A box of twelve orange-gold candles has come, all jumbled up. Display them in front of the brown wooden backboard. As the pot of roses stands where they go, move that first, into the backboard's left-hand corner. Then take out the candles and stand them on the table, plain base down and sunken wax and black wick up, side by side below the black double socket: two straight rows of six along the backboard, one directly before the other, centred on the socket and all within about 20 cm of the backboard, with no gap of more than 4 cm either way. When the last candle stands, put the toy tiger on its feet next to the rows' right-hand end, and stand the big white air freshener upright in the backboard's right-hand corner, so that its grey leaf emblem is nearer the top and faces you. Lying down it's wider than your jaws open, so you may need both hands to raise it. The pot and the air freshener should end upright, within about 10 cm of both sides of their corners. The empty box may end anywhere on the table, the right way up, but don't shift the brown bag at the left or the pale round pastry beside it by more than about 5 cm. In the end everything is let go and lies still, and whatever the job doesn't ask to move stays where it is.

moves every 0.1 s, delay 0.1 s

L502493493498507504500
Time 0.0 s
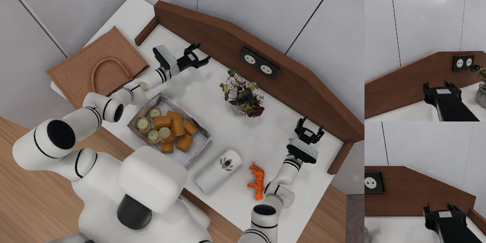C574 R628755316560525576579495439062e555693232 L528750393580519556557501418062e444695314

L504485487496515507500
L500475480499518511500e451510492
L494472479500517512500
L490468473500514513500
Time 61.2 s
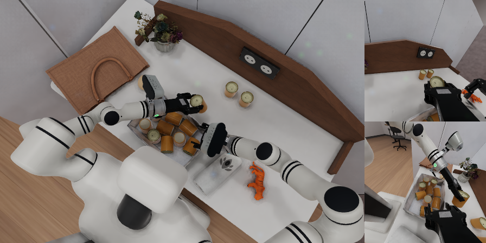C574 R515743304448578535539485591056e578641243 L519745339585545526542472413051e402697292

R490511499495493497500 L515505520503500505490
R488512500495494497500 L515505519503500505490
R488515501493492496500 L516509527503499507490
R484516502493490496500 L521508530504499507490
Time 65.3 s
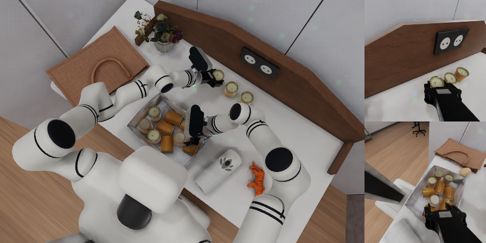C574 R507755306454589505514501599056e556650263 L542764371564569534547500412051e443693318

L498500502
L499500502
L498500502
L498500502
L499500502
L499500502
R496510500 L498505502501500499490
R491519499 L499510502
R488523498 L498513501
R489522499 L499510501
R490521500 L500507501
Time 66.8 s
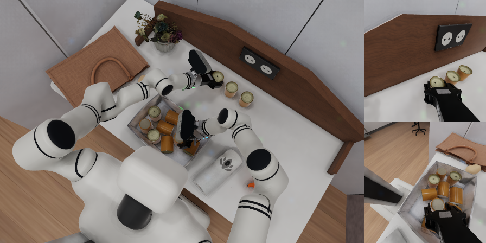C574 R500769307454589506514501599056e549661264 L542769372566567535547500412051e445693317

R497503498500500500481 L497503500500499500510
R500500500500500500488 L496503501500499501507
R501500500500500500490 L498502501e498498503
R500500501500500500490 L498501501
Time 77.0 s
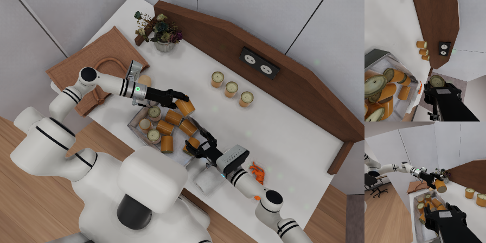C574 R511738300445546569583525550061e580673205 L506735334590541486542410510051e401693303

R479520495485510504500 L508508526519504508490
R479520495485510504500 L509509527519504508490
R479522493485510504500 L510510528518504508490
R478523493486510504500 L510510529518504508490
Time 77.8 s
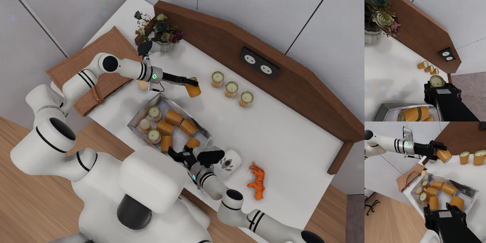C574 R496759294458569559587548507061e573682217 L515743357578562504558429460051e410689317

R488519492491507503500 L507507520511502504490
R493505497 L507508518510501505490
L509512525515503507490
L512512530518504507490
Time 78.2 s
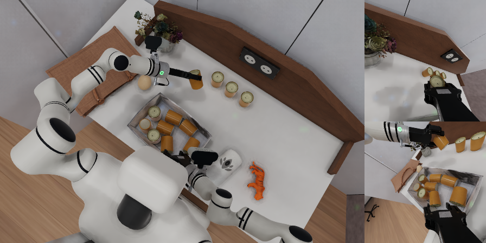C574 R493763293459572556586551498061e570686219 L518747366574566513561443445051e416688321

L512513529518503507490
L511514526518503508490
L511514524518504508490
L510515521518504507490
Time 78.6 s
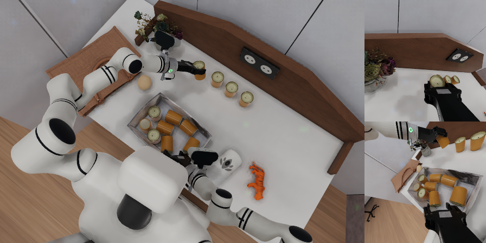C574 R493763293459572556586551498061e570686219 L523753377568568528563467429051e423689323

L509515518517504507490
L505510509510502505490
L504509507510502504490
L503511508513503505490
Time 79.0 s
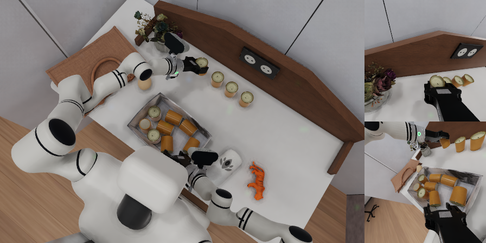C574 R493763292459572556586551498061e570686219 L525757382564567537562484423051e428690322

L502511505510503505490
L502509502506501502490
L501508502504500501490
L500509500
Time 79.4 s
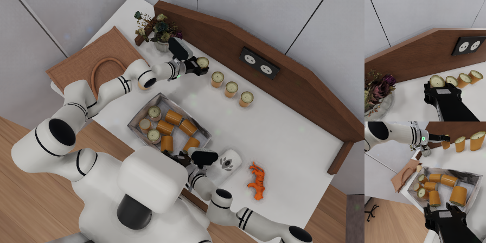C574 R493763292459572556586551498061e570686219 L526762384562565544559497420051e432693319

L499508501502500501490
L500507501
L500508500502501501490
L500505501
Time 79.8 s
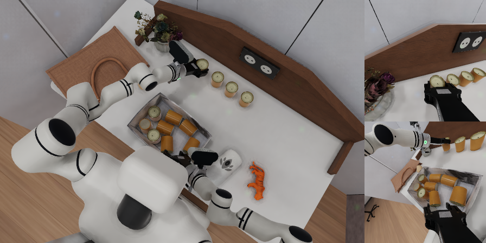C574 R493763292459572556586551498061e570686219 L526765384562565545559499420051e433694318

L500502501
hold
hold
hold
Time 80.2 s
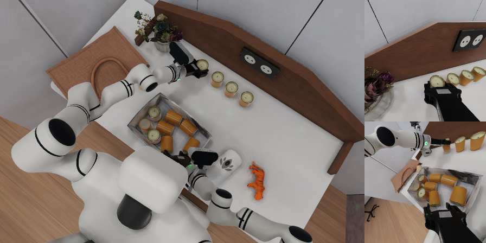C574 R493763292459572556586551498061e570686219 L526766384562565545559499419051e434693319

L499505500497500505490
L499509500493500509490
L500505502495500507490
L500503503498500504490
L499507501498500503490
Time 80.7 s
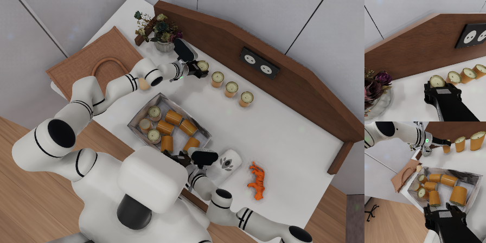C574 R493763292459572556586551498061e570686219 L526768384555573540559500419051e438691322

L499506501
L500505501
L499507500
L499506499
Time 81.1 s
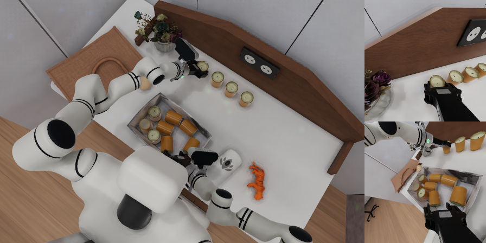C574 R493763292459572556586551498061e570686219 L526770384555573540559500419051e440690322

L497506498
L496506497499500502514
L496506497499500502510
L497504498499500501507
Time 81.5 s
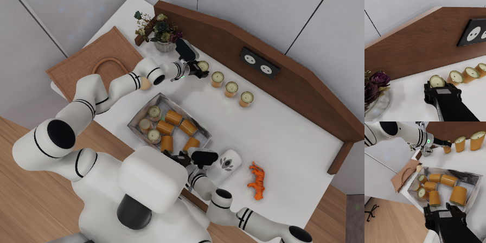C574 R493763292459572556586551498061e570686219 L526771384554574540559500419059e441690322

L498501499
L498501500
L498502500
L497502501
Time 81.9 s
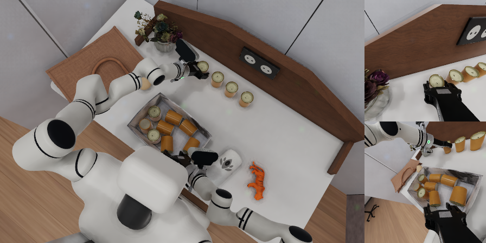C574 R493763292459572556586551498061e570686219 L526771384555574539559500419059e440690322

L498501500
hold
hold
L498502500
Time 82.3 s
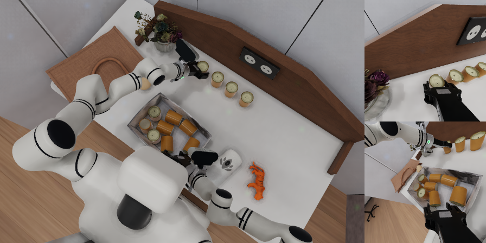C574 R493763292459572556586551498061e570686219 L527771384555574539559500419059e440690322

L498502500
L498501500
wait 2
L498501501
L498501501
hold
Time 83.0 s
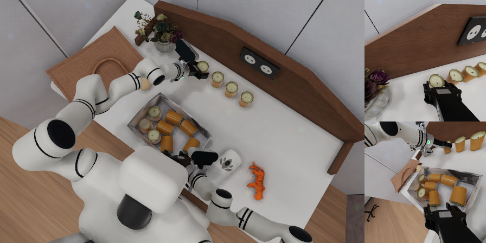C574 R493763292459572556586551498061e570686219 L526771384555574539559500419059e440690322

R499502503
R498505506
R496505508
R496504508
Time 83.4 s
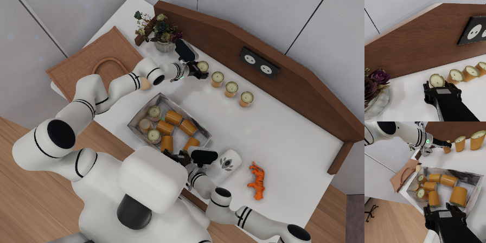C574 R493765294460572556586550497061e569686220 L526771384554574539559500419059e440690322

R496504509500501500500
R497503507
R495503506
R495505506
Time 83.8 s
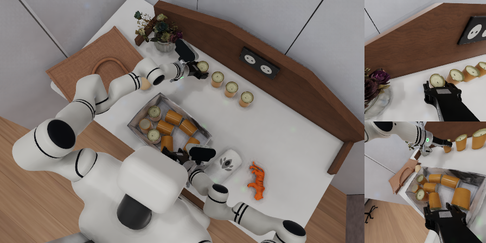C574 R492767297460573556586550496061e566688223 L526771384554574539559500419059e440690322

R495505507
R495505507
R497505506
R497505507
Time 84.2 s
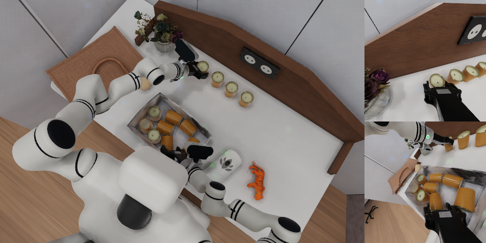C574 R490769298460572556586551496061e565689224 L526771384554574539559500419059e440690322

R497506507
R497506508
R498506508
R499504506
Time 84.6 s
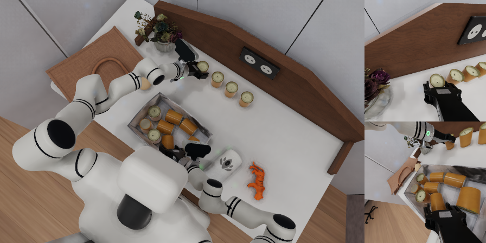C574 R488772301459572556586551496061e562691226 L526771384554574539559500419059e440690322

R500503505
R499504506
R499505506
R496504506
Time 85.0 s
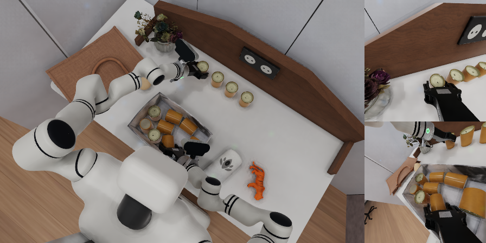C574 R488774302460573556586550496061e561691227 L526771384554574539559500419059e440690322

R496503505
R500500500
R500500500
R504499497
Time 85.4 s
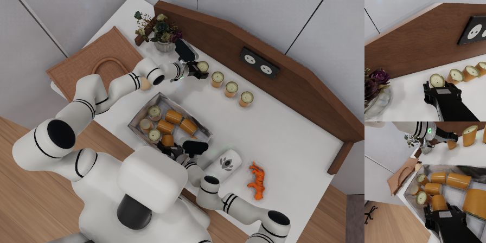C574 R487774303460572556586551497061e560691228 L526771384554574539559500419059e440690322

R503498497
R502498499500500500476
R502501500500500500476
R500500500500500500484
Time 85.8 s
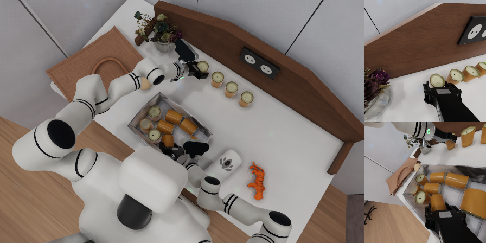C574 R488774302460572556586550496052e560691228 L526771384554574539559500419059e440690322

R500499500500500500488
R500499500500500500488
R500499500500500500488
R499499500
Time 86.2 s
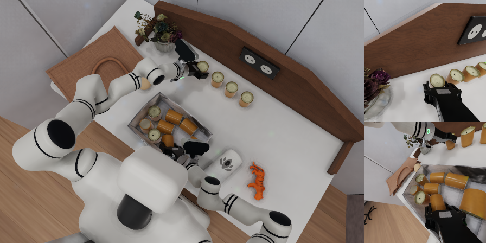C574 R488774302460572556586550496050e561691228 L526771384554574539559500419059e440690322

hold
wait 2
R499488500 L495489495
R499476500 L489478491
R501469501500503504490 L483470489499498501500
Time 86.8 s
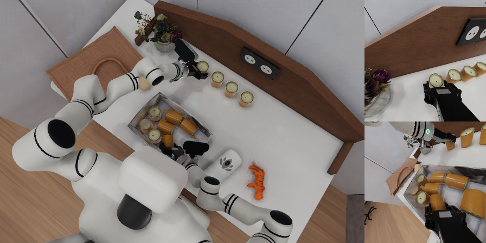C574 R487771302460573556586550496050e562690228 L525769382554574539559499419059e437690322

R505468503499507508490 L480468488497495502500
R511474503498511511490 L481473486494491503500
R515479503497513512490 L481481484492487504500
R520484504497513513490 L480487480491486504500e503507492
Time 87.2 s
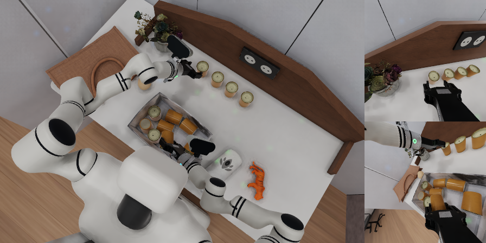C574 R490758303458568560576562483050e567687224 L515757377545580539570496428059e429692321

R523486506497513513490 L480490475490486504500
R528490506497513512490 L478495472489486503500
R528491506497513511490 L478496472490488503500
R520495504498509507490 L484498481494492502500
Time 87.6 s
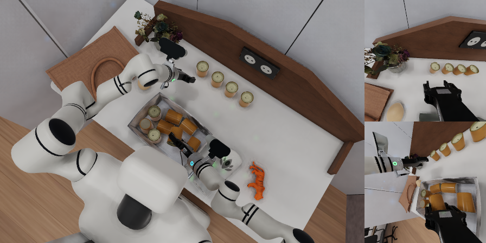C574 R499753306457562566559574468050e570685216 L506754366533588535583491445059e430693318

R520497504499508507490 L484499481494492502500
R524495506498510510490 L479499476492489503500
R526498505498509508490 L482499479494491503500
R526498505498509507490 L483500479494491502500
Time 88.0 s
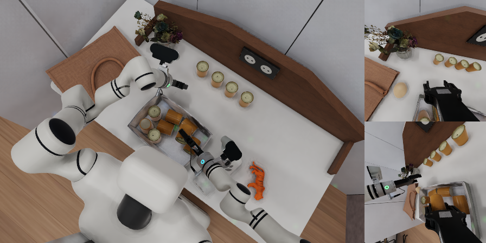C574 R507752307458559569546579460050e572684211 L498754359525592531589490456059e430695316

R528497507498511509490 L479501474492489503500
R526498507499509507490 L480501477493491503500
R526499505498509507490 L482500477494491502500
R529498507498510509490 L478500474493489503500
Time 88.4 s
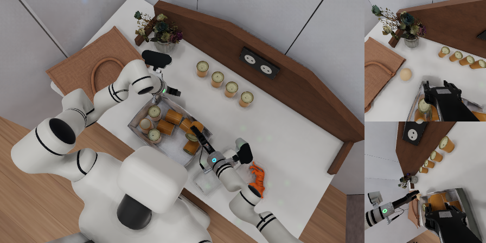C574 R515751309461556573532583453050e574683207 L490754351518595525594491469059e430696314

R529499507499509508490 L480501475493490503500
R530500506499510508490 L481500476493490502500
R531499507498511509490 L478500473492489502500
R528500506498509507490 L481500476493491502500e492500499
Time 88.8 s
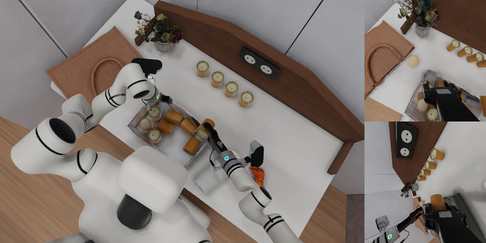C574 R528751312465553577510584447050e575681205 L480755339509598516599493486059e429698311

R529499507499509507490 L481500475493490503500e492498501
R531498508499510509490 L477499475493489504500
R528500507499509507490 L481499478494491503500
R529500507499510507490 L483498476493491502500
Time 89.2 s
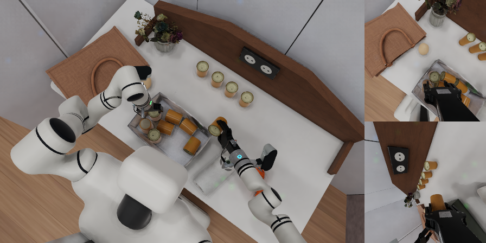C574 R539751314470551580494583445050e576679205 L471754330502600508600498501059e426699310

R533499509499512510490 L481498472492489503500e490499500
R526500506499509507490 L486498478494491502500e488495505
R527500506499509507490 L492499493498498501500
R532499508499511510490 L498500500
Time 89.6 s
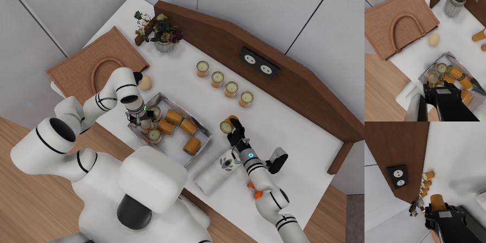C574 R549752316475549583477581445050e576679205 L466754322499600500599501512059e424698310

R526500506499508506490
R525500506499509507490 Le491491513
R530500508499512511490 Le489488516
R523501505499508506490 L498499503
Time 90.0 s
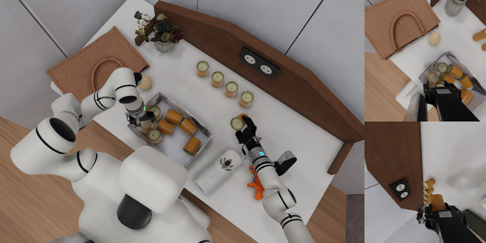C574 R560752318481548585459575448050e577678206 L466754322499600499599501512059e422697312

R520500506499508506490 L500499502
R527500508499512511490
R534502508499514512490 Le493489513
R531502508499514511490 Le491487516
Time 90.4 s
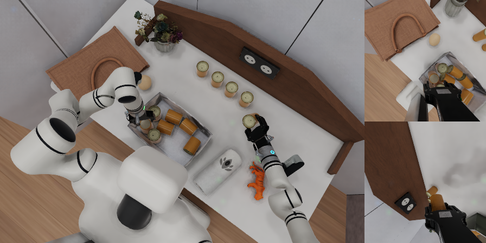C574 R571754320488548587441567455050e577677209 L466754322499600499599501512059e420695314

R529502508498514511490 L499499503
R528502508498514512490e501498511
R527502507499514512490
R525502507499514512490 Le496490510
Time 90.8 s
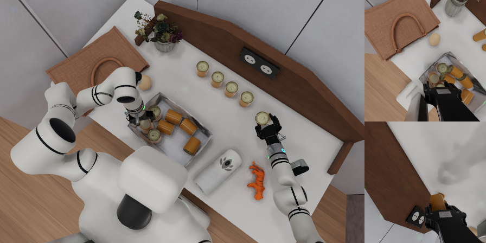C574 R583756321498549587422554468050e577677212 L466754322499600500599501512059e418692318

R522503506499514512490 Le495488512
R521503506499514512490 L499499503
R519503505499514512490
R518503505499514511490
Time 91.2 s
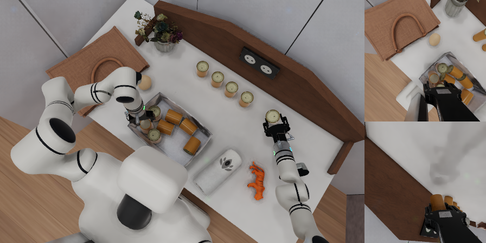C574 R592758323507551586408537485050e577678215 L466754322499600500599501512059e417689321

R515504504499514512490 Le498492507
R512506504499514513490 Le497491509
R510505504499514512490
R508505503499514512490
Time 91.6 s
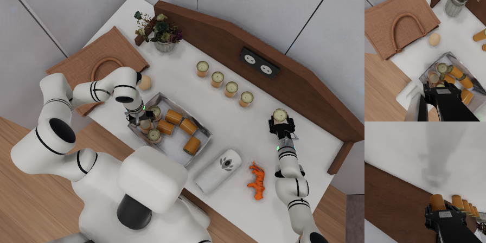C574 R600759324516555582402519507050e575680217 L466754322499600500599501512059e416687323

R504509500498514513490
R502511499498514513490
R497511499499508509490 Le499494506
R493513498499503505490 Le499493507
